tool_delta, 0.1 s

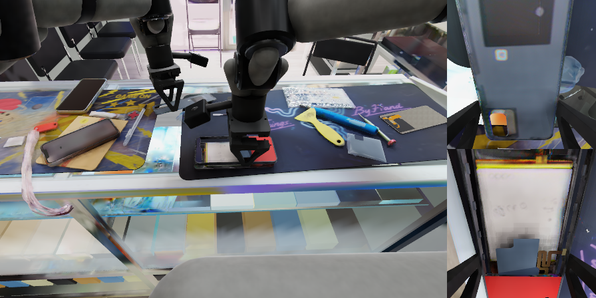R 42 329 312, 0 100 0, -5 0 100, 75. L -134 332 475, 10 97 -24, 37 -26 -89, 71. Base. Camera 356, 0 73 68, 100 0 0

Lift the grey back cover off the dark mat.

R501500500500500500495 L500500500500500500495 B500500500
